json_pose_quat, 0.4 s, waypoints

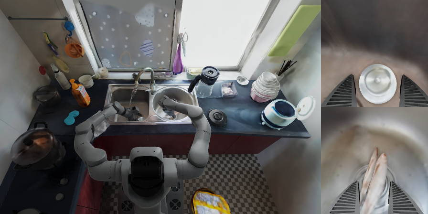R 627 -188 18, 23 -25 -94, -72 -69 1, 71. L 580 86 8, 13 -56 -82, -97 -23 0, 104. Camera -195 -36 1329, 57 -3 -82, -2 -100 2
{"right": {"position": [0.627, -0.188, 0.018], "rotation": [0.071, 0.907, -0.385, 0.158], "gripper": 0.071}, "left": {"position": [0.580, 0.086, 0.008], "rotation": [0.187, 0.750, -0.590, 0.234], "gripper": 0.104}}

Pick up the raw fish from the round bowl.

{"right": {"position": [0.627, -0.189, 0.018], "gripper": 0.058}, "left": {"gripper": 0.106}}
